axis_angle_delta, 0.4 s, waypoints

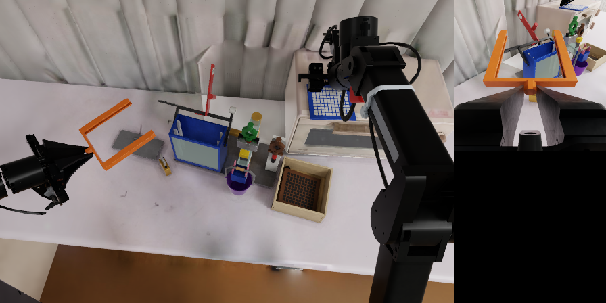R 571 -203 219, 57 2 -82, -3 100 0, 49. L 348 308 220, 61 -72 -33, -76 -65 1, 15. Camera 38 2 822, 48 3 -87, 6 -100 0

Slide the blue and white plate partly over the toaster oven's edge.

right position: -1.4 -0.2 -0.6; rotation: -0.01 0.54 -0.84 2.3; gripper: 5.0
left rotation: -0.19 0.86 0.47 0.1; gripper: 0.0
